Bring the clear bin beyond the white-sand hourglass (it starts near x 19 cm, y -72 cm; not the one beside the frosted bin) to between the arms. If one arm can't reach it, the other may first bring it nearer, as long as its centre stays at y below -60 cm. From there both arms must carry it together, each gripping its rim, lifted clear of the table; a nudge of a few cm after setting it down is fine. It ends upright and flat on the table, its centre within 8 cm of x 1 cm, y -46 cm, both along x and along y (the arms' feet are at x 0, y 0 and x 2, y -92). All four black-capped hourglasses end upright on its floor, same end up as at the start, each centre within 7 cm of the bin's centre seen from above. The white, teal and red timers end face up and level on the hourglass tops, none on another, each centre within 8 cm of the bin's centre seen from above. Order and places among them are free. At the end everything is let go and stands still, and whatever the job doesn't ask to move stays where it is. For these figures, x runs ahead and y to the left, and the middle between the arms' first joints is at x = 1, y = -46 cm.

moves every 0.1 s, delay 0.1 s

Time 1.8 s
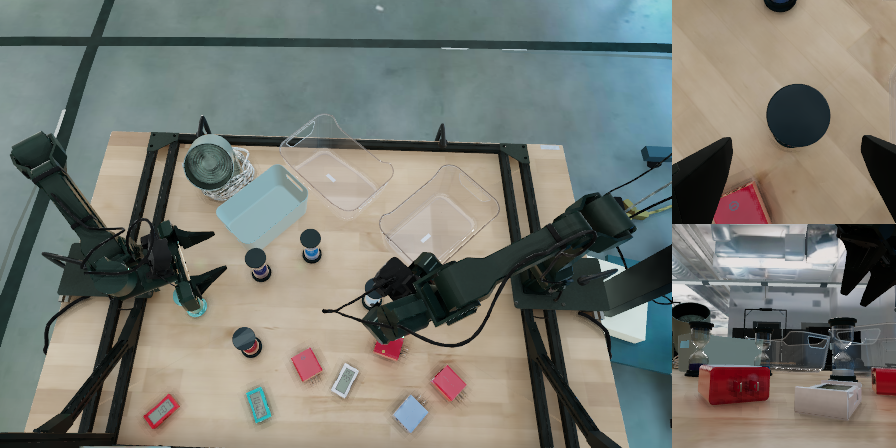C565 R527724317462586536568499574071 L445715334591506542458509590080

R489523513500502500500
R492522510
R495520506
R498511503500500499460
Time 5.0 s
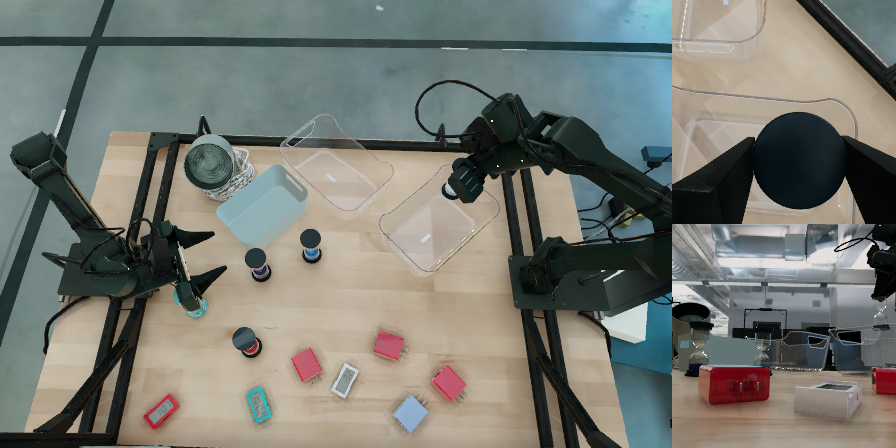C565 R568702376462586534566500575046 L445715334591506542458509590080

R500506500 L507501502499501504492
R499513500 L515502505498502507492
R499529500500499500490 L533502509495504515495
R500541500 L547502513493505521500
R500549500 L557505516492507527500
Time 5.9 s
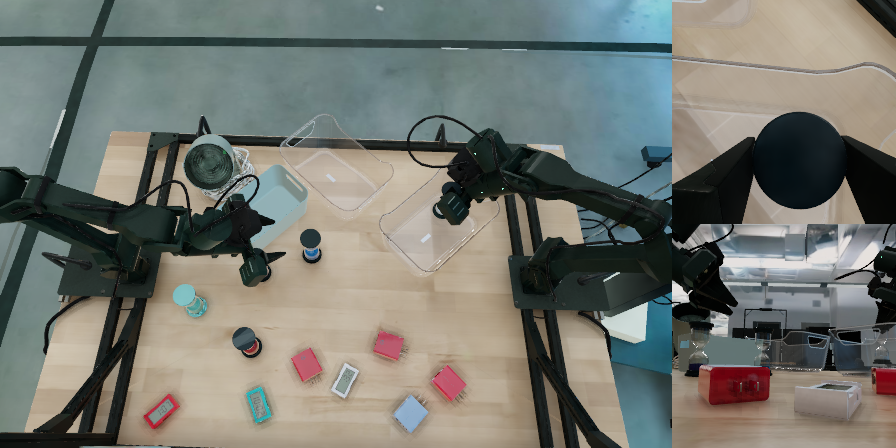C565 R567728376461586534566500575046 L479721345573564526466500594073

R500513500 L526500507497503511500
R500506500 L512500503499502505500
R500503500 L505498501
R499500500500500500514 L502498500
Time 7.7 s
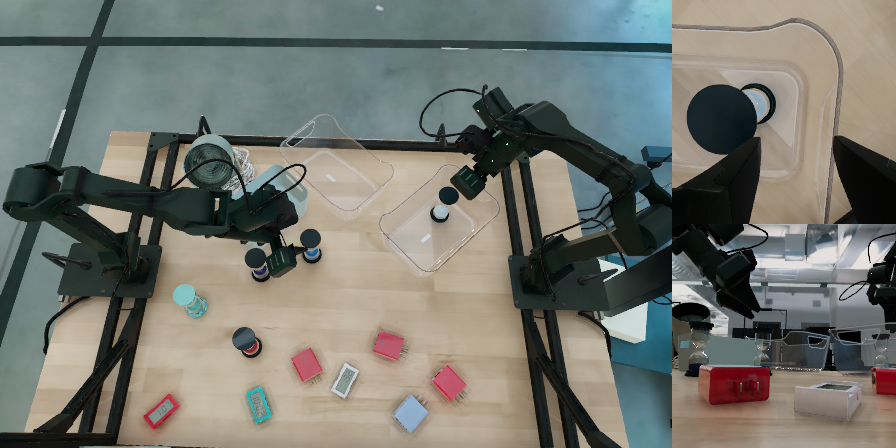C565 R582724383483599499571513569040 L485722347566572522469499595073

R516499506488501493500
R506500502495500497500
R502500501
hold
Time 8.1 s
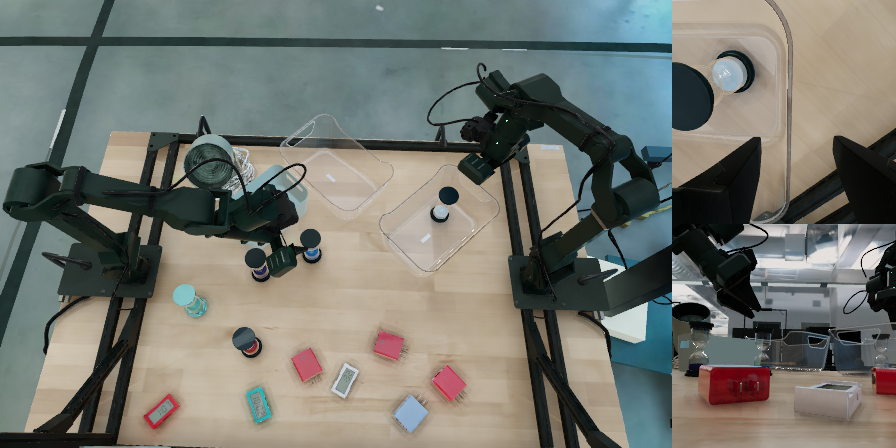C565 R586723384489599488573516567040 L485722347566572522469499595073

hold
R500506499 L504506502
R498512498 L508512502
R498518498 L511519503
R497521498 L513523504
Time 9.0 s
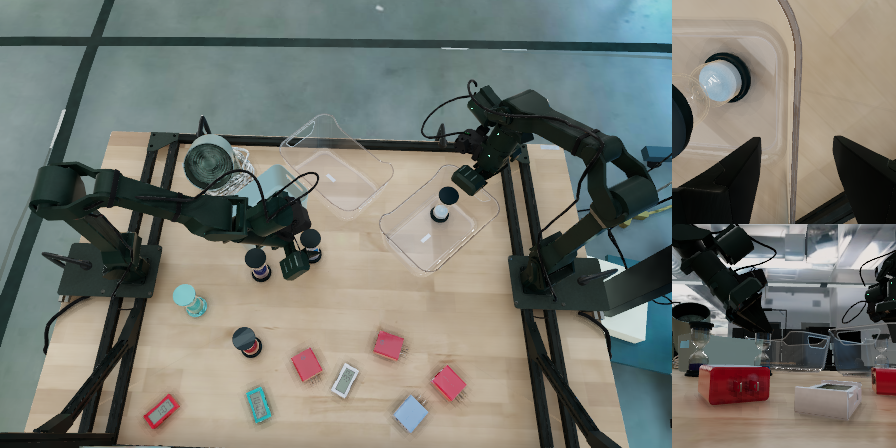C565 R585734383489599488572516567026 L491733349566572522469499595061

R500500500500500500473 L500500500500500500460
R500499500500500500493 L500500500500500500460
L500500500500500500460
L500500500500500500460
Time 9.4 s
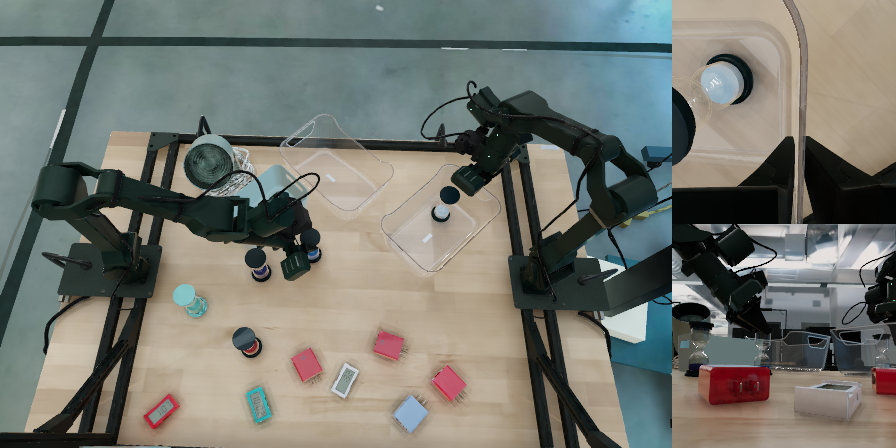C565 R585734383489599488572516567004 L491733349566572522469499595046

hold
R499497499 L500493499
R499495498 L500485500
R498496488500506500496 L504467498
R497499478500511500496 L508453495500501499490
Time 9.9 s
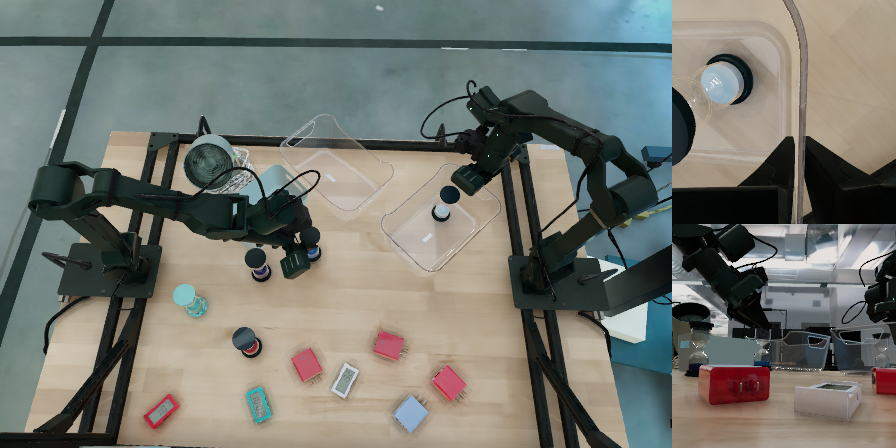C565 R585732382489599489574516566004 L492727349566572522469499595046

R496501469500515500496 L514443493500502499490
R495500466500516501496 L517442492500503500490
R494500463500517501496 L529448486500503499490
R492500462499517501496 L538457481500503499490
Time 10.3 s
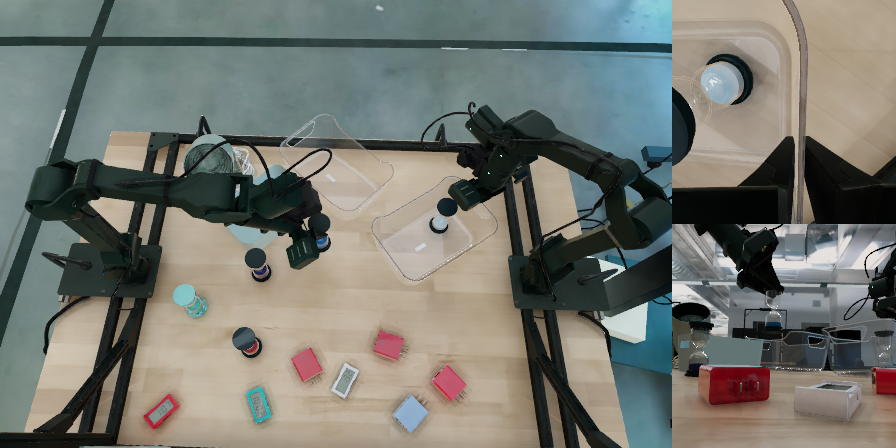C565 R583732368488599491586515548004 L500705345567571519473500596046

R491500462499516500496 L548476477500503500490
R490500462500517500496 L553488476500503500490
R490500461500517500496 L553500476500503500490
R490500461500517500496 L549503478
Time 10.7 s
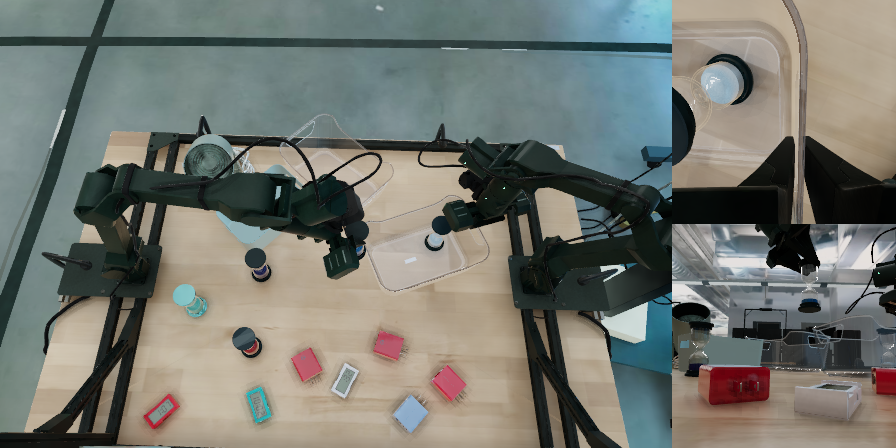C565 R579732352487599494595514526004 L520700336568572516477500597046

R488499461500517501496 L535503484
R487500461500517501496 L522503490500501499490
R487500464500516501496 L510502496
R488500468500514500496 L503499498
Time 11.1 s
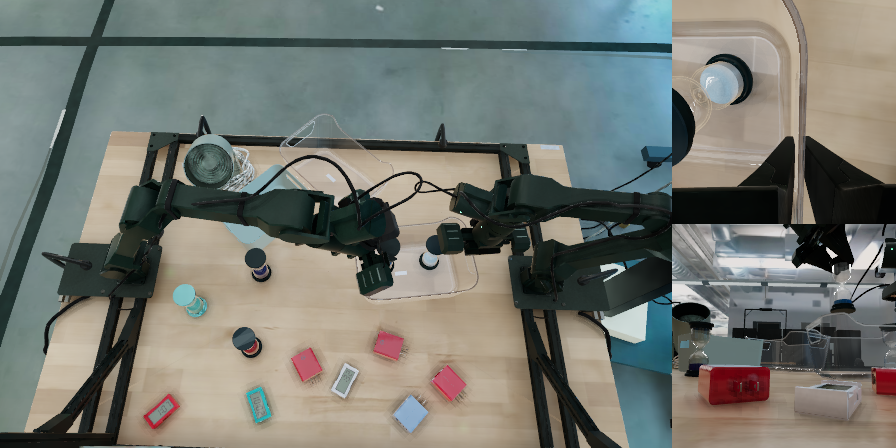C565 R575732337487599497599514504004 L531702331568571515478500598046

R492501482500508500496
R496504492500504500496
R498503499
R500502499
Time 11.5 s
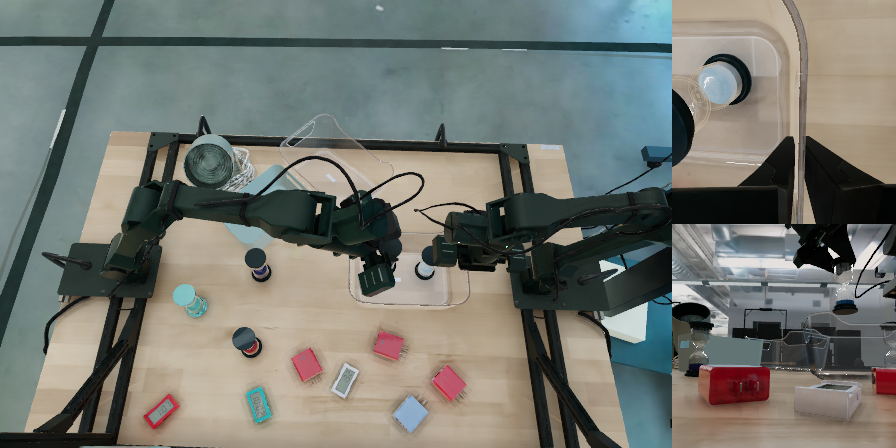C565 R573733332487599499599513497004 L531702331568571515478500598046

hold
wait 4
L500506498
L500510494500501500490
L501527495
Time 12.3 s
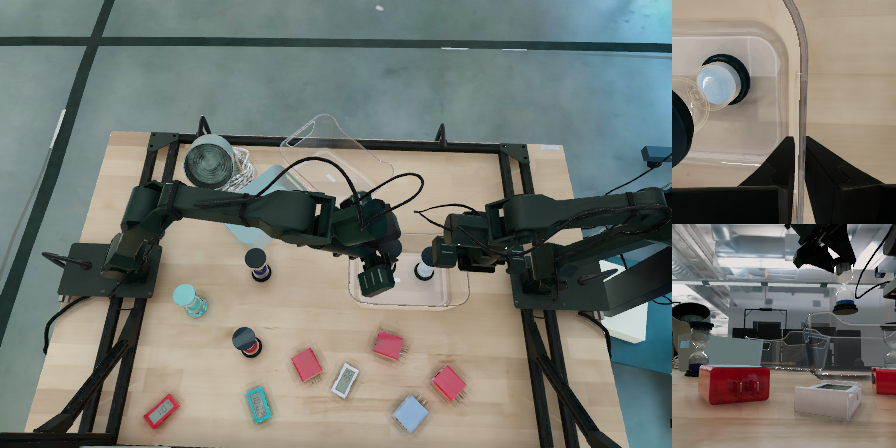C565 R573733332487599499599513497004 L531703330569571515479500598046

L502542498
L502551500
L501551500
L501541500
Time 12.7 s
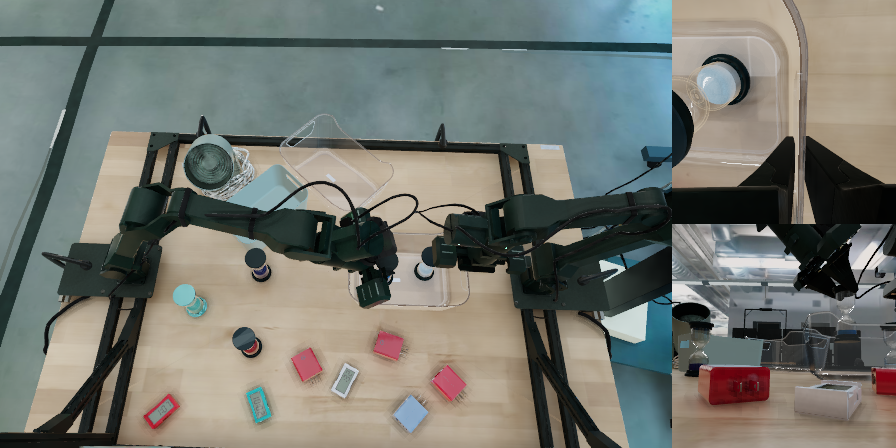C565 R573733332487599499599513497004 L531721329569571515479500598046

L501530500
L500518500
L501513500
L500508500
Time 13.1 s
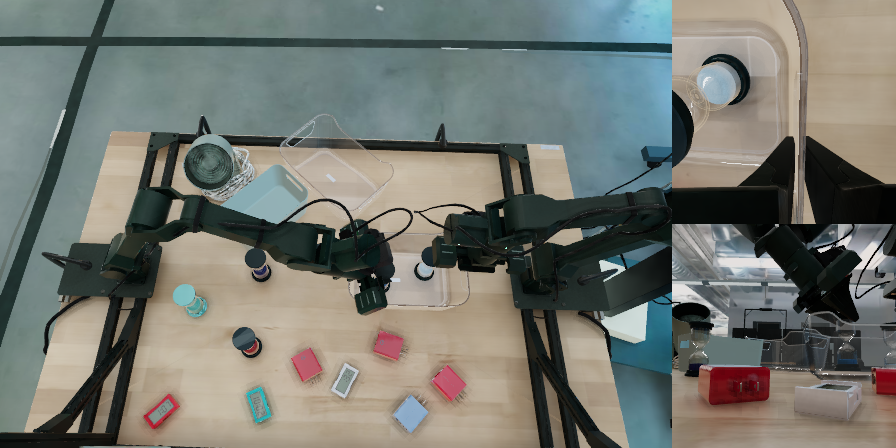C565 R573733332487599499599513497004 L531730329569571515479500598046

L500504500
L500501500500500501514
L500500500500500500513
L500500500500500500511
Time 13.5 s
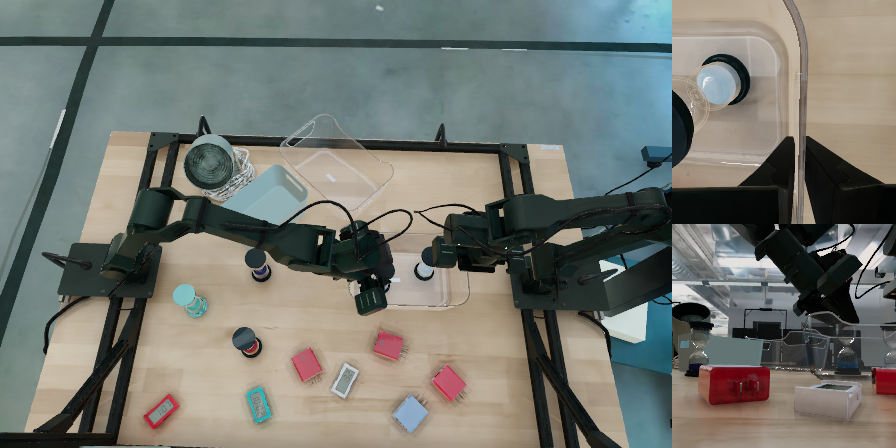C565 R573733332487599499599513497004 L531730329569571515479500598056

L499502500
hold
hold
L500502500
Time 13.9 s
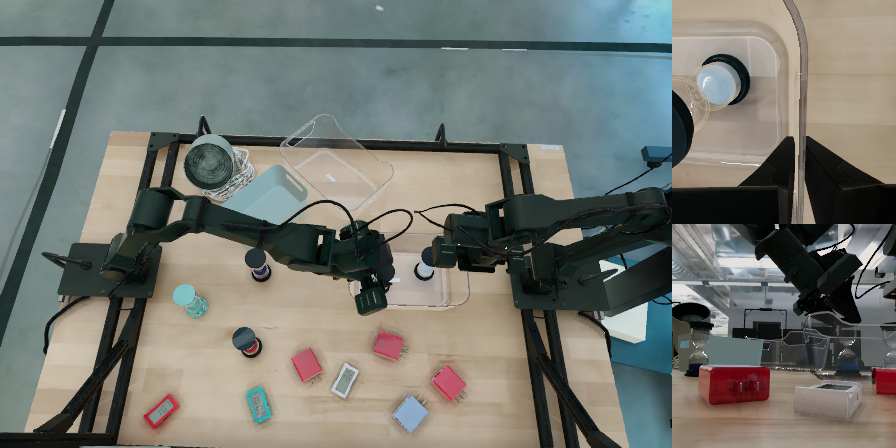C565 R573733332487599499599513497004 L531730329569571515479500598057

L500493500
L499486500
L496482501497496501500
L493482502494491502500
L487488503487482505483
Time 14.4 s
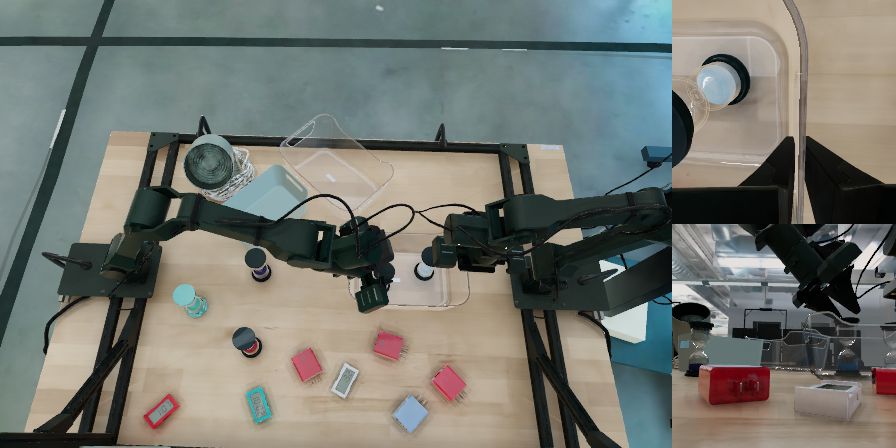C565 R573733332487599499599513497004 L530724330567573516474503596057

L484492504482475507483
L482495505479470508490
L481497505478469509500
L480500505478469509500
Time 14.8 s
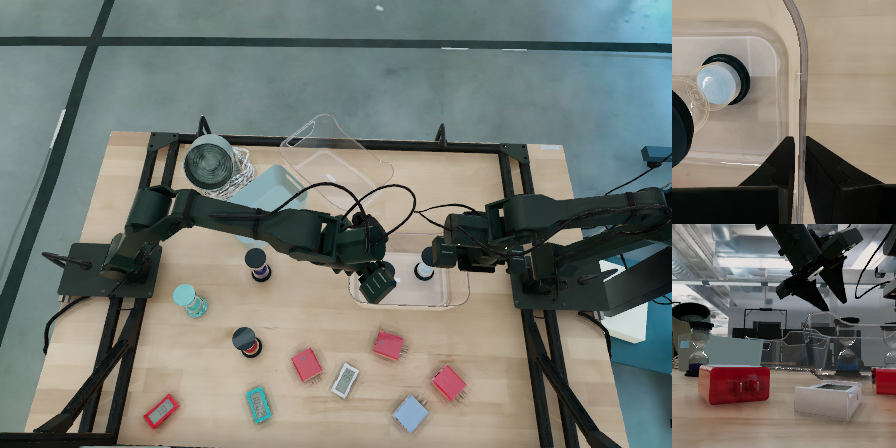C565 R573733332487599499599513497004 L523721331552583519438522576041

L480503505478470509500
L480505505478470509500
L480506505478470509500
L482506504480471508500
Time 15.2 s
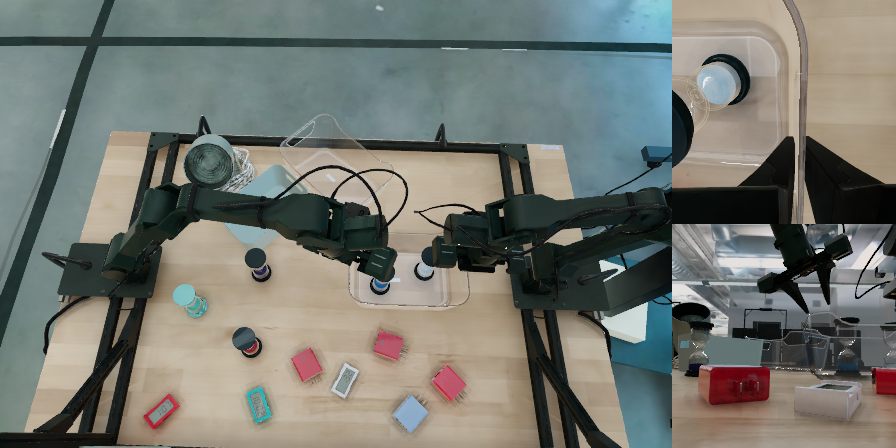C565 R573733332487599499599513497004 L515722333535593511411529535041

L483506503481473507500
L488505503486481505500
L492504501491487504500
L496502500496495502500
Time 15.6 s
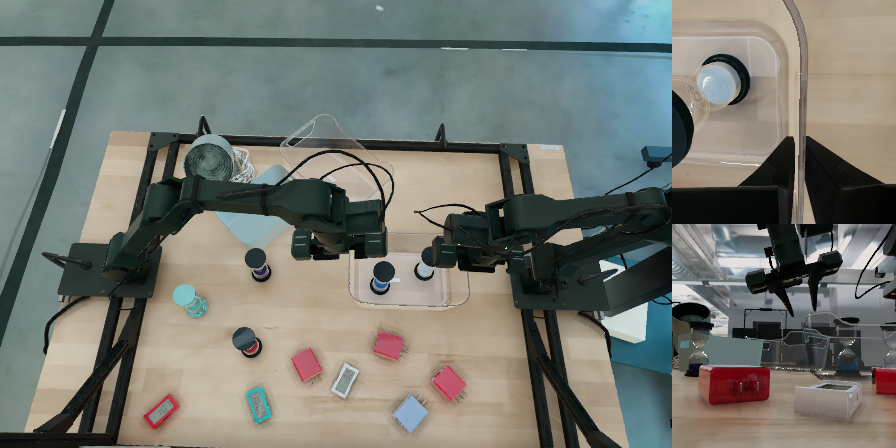C565 R573733332487599499599513497004 L510723334526597501403526502041

L498501500
hold
hold
hold
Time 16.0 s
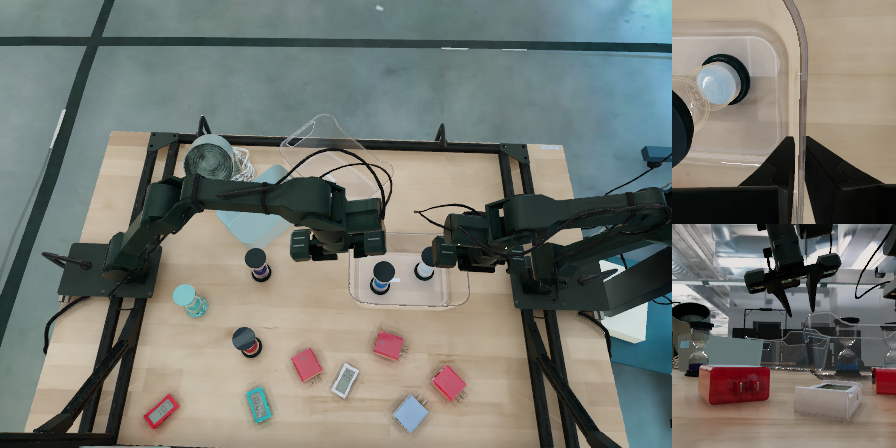C565 R573733332487599499599513497004 L510723334525597500403525500041

L503505500
L506511499
L508517499
L509521500
L506520501
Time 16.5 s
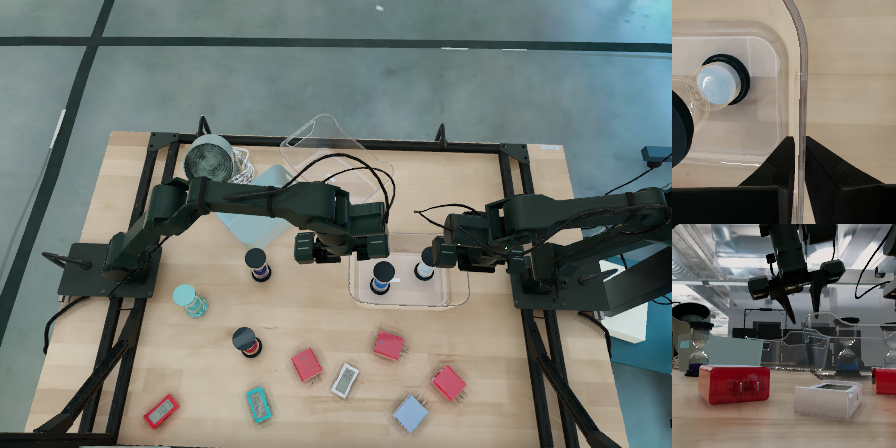C565 R573733332487599499599513497004 L512729334525597500403525500041

L505516500
L502508499500499500460
L501503500500499500460
L500501501501500500473
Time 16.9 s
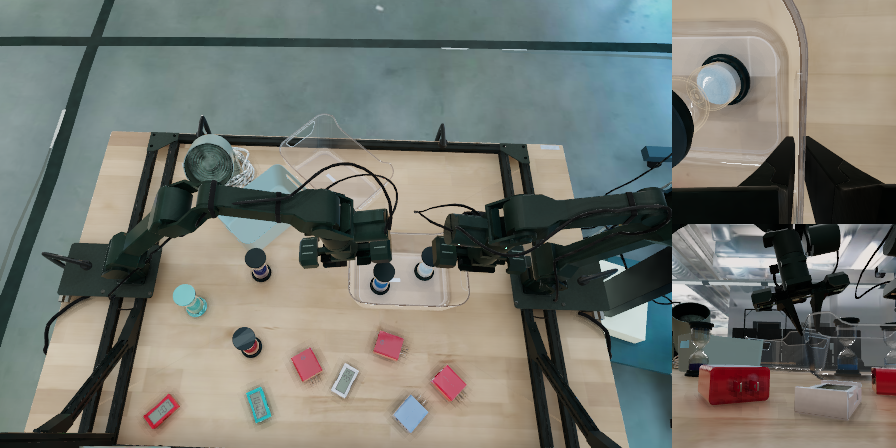C565 R573733332487599499599513497004 L513733334524597500403524499008

L500499499500500500493
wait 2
L502499501
L502499501
hold
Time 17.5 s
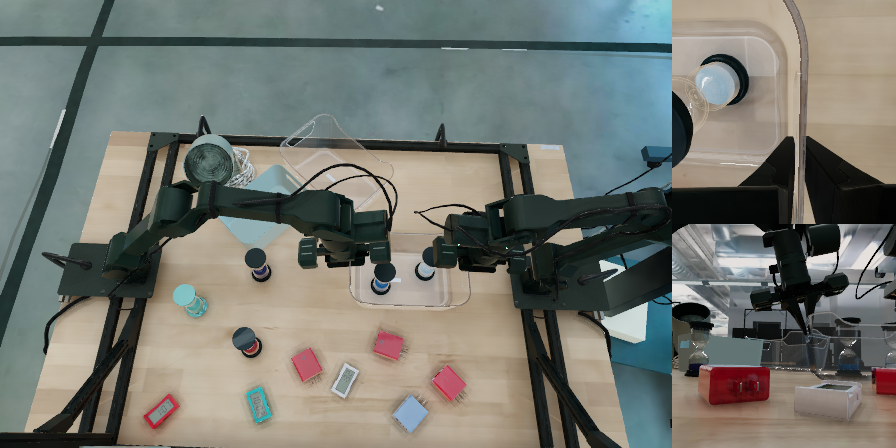C565 R573733332488599499599512497004 L513733334524597500403524500005

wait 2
R499496500 L500496500
R500492500 L500492500
R498483500 L499482500
R497475500 L498474500
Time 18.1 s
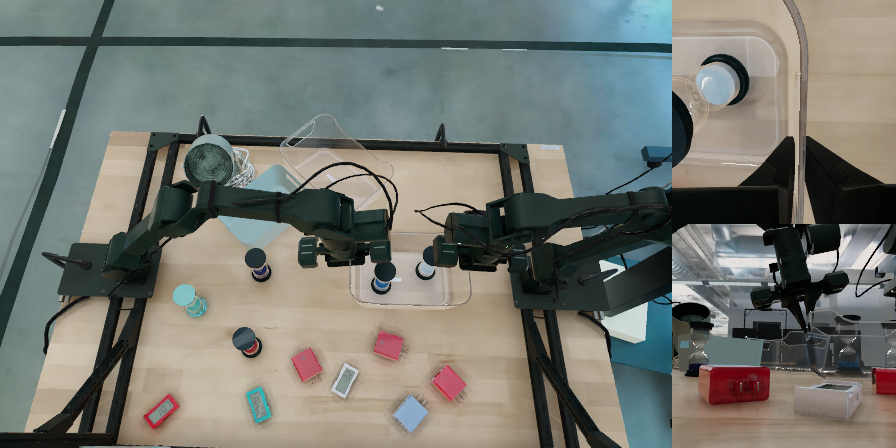C565 R573730332488599499599512497004 L513731334523597500403523500005

R484480500 L485480501
R472489500 L473490502500501499496
R466497500500501501496 L467499502
R465499500 L467501502
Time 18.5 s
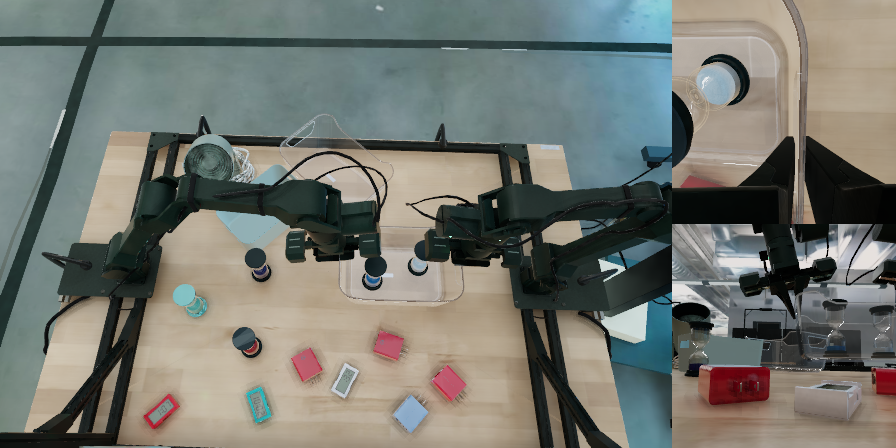C565 R564725332487599499599513496004 L504725334524597500403524501005

R466500500 L466501502501501500496
R465499500 L466501502
R465499500500501501496 L466501502
R465499499 L466502503500501501496
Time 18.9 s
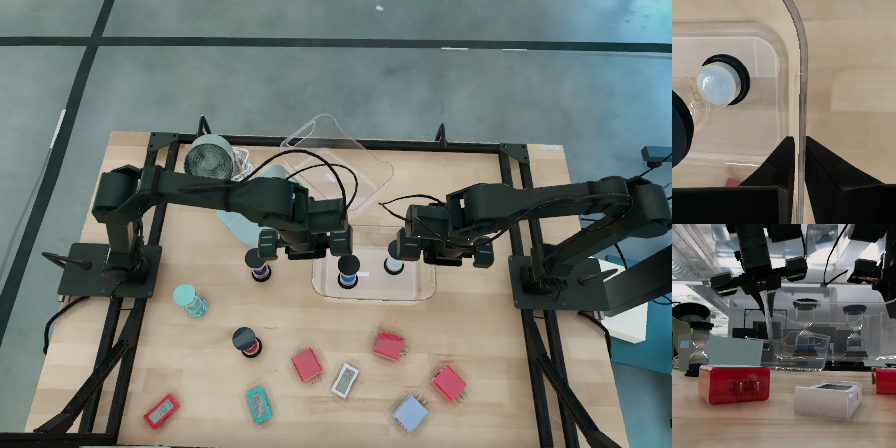C565 R550725332487599499599513496004 L490725335524597500403524502005

R469505499 L471506502
R473511500 L474512501
R484516500 L486516502
R494517499 L496517501
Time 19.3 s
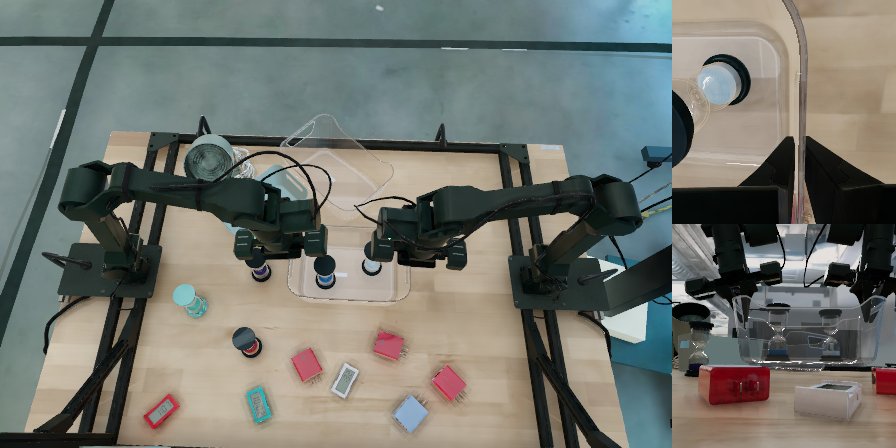C565 R540729332487599499599513495004 L480729335523597500403523503005

R499514500 L501513501
R500510500 L501509500
R500505499 L501504500
R500502499
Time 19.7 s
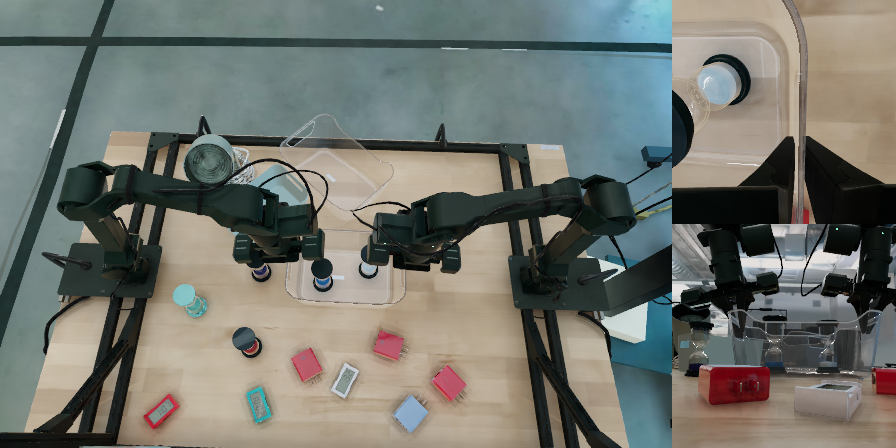C565 R540733332487599500599513495004 L480733335523597500403523503005

R500500500500501500526 L501499501500500499526
R500501500500501500526 L501499500500500499526
R499500499500500500520 L501501500500500500520
R502501499
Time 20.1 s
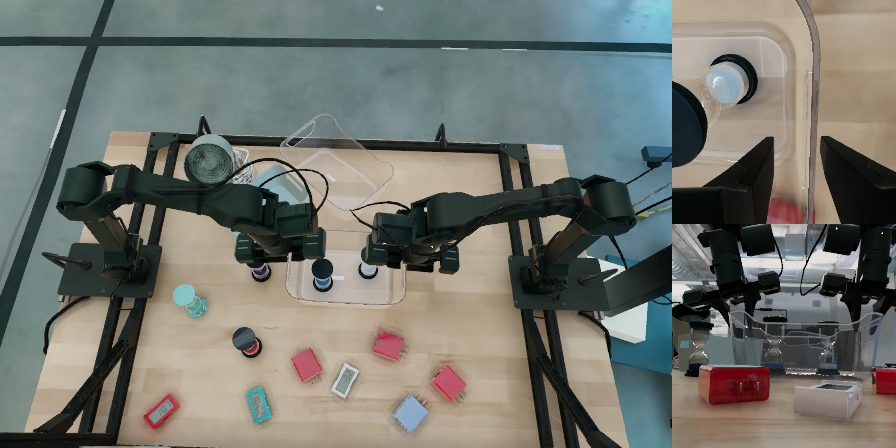C565 R539733332485599500599515494029 L481733336525597500403525502029

R502501500
R502502500
R502502500
R503494500 L499493500
R503486500 L499486500
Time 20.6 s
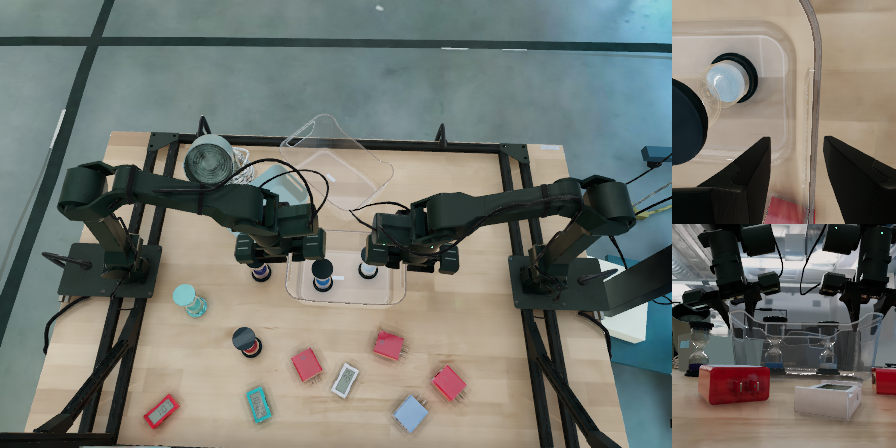C565 R538732332485599500599515494029 L480733336524597500403524502029

R502477499 L497480499501500500500
R503472500501499500500 L493477497502501500500
R500462494504493501540 L483482492513504502500
R499455488507487501540 L475489488523506504500
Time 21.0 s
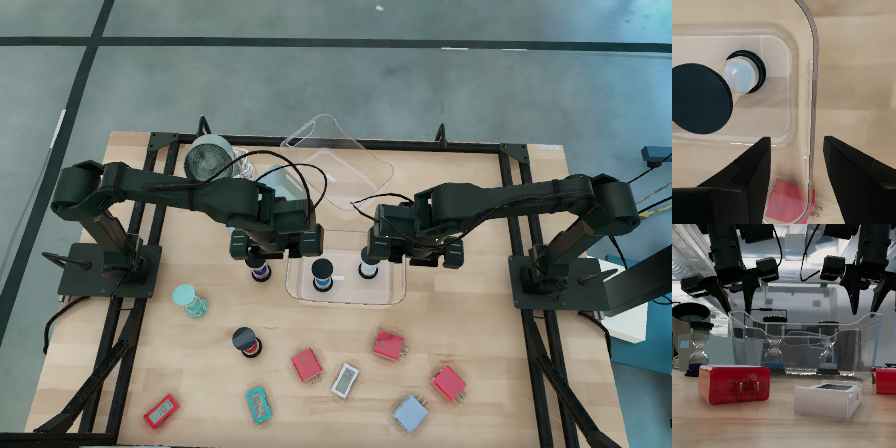C565 R538720332484599501599516497041 L478724334524597505403524506029

R490464466510481502538 L466494484531508506540
R482479447513478502518 L461496482533509506540
R478492436513477502507 L462498482531509506530
R478496435512478502500 L465499484529508505510
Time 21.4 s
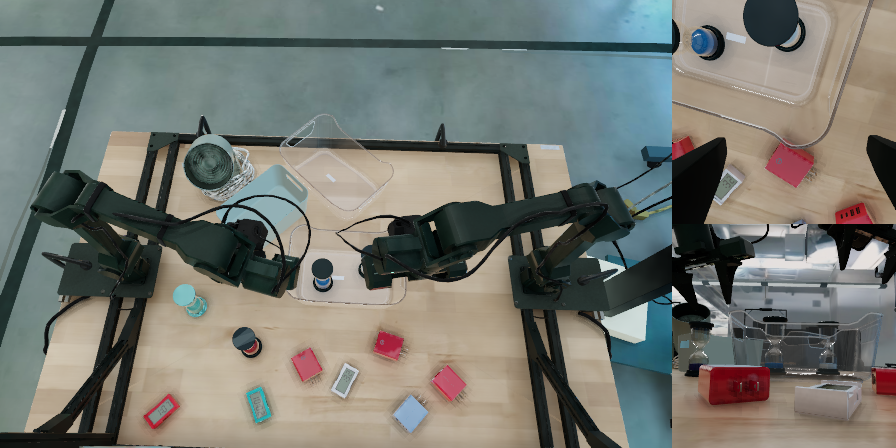C565 R532709313478597511594518529078 L464722327520588544404509526070

R478500437512480502500 L476499490520505503500
R478501436511480502500 L484500494513503502500
R479510438513477503500 L493500498506501502500
R478519441516473504500 L498500499
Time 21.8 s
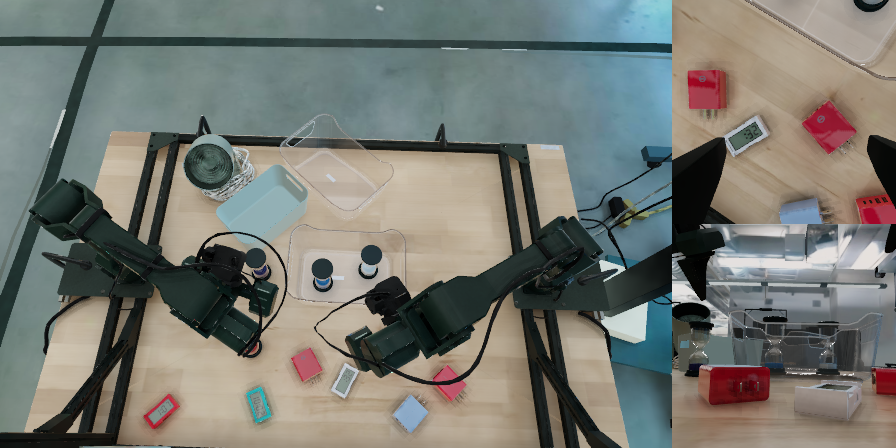C565 R523710288470594518581515557078 L457722323520577560405500532071

R482538452515475503500
R485552461513478502500
R491560478512481502500
R496561488511482502500
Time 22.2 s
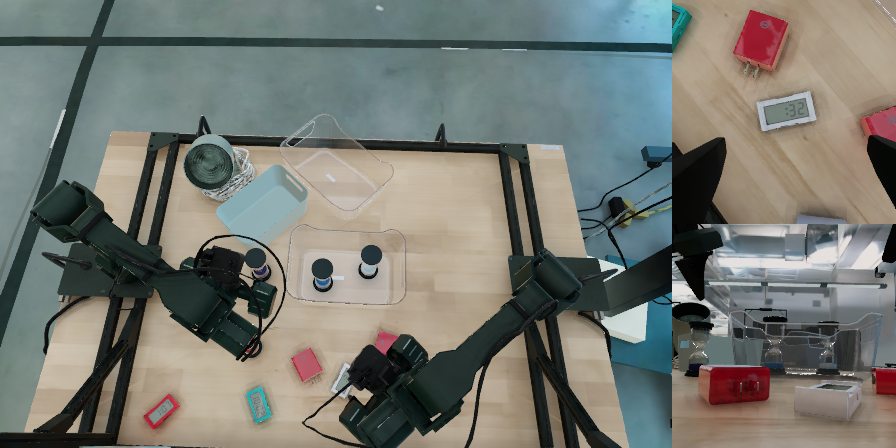C565 R516729271459588523557505582078 L457722324520577560405500532071

R499546497508487501500
R500530500505492500500
R500513500502497500500
R502506501
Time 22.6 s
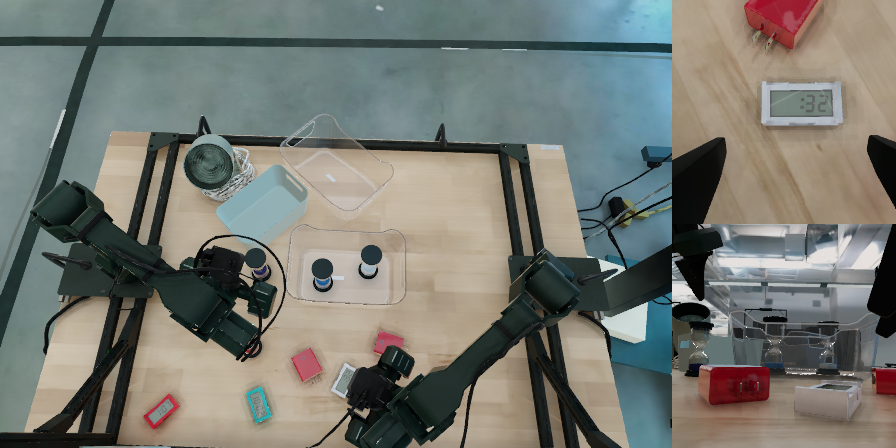C565 R515742270454586524546500589078 L457722324520577560405500532071

R502502501
R501502502
R501502502
R502502501
R502502501
R502502501
hold
R502502501
R502502501
R502502501
R501501501
hold
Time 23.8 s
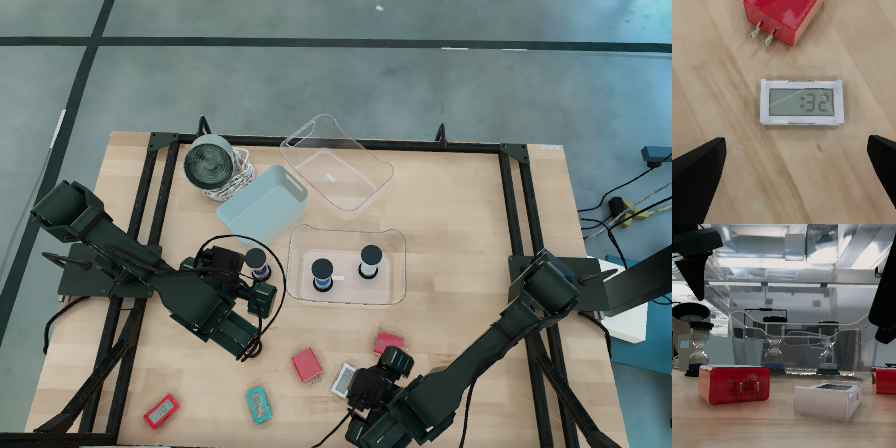C565 R516743271455586524546499589078 L457722324520577560405499532071

hold
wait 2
L502503505
L504505510
L507511521
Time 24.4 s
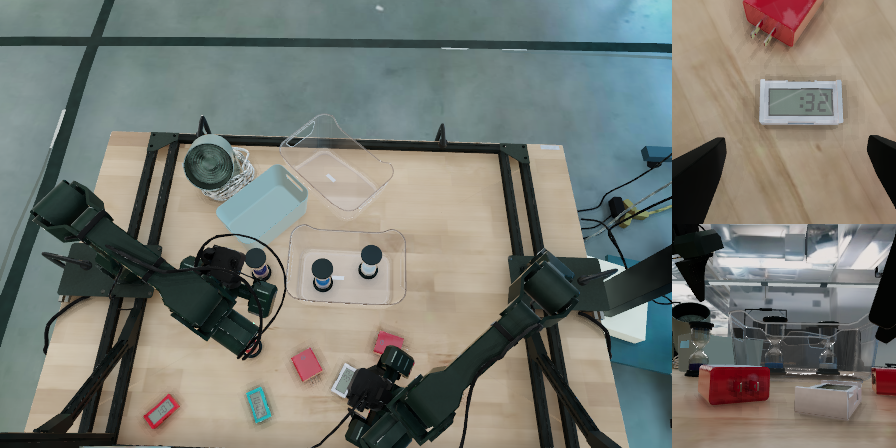C565 R516742271455586524546499589078 L457723326520577560405499532071

L510514529
L509517526
L506518518
L504517510
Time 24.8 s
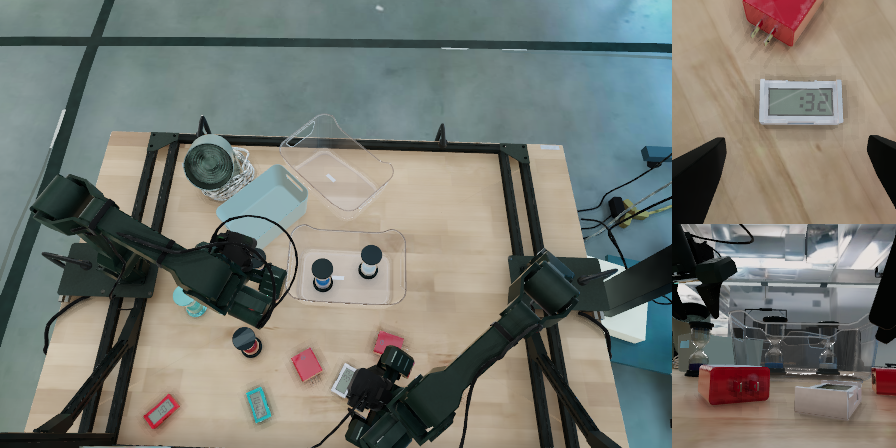C565 R516743271455586524546499589078 L461729335520578560405499532071

L503515507
L501509503500500500460
L500503501500500500460
L499500501500500500460
